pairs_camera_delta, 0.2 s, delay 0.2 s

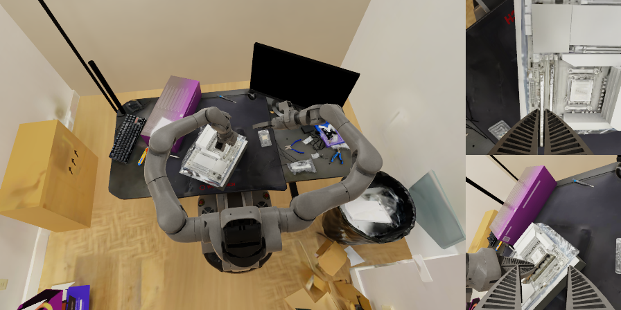R 145 -151 1380, -68 8 73, 73 -4 68, 69. L -11 -64 1492, 13 25 96, -90 -37 22, 6. Camera 1476, -2 -46 -89

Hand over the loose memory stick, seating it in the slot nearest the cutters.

R: position x=+0 y=+0 z=+0 rotation rx=+0.1 ry=+0.0 rz=+0.0 grip=+1 | L: position x=+1 y=+15 z=+23 rotation rx=-0.3 ry=-0.1 rz=+0.2 grip=-6
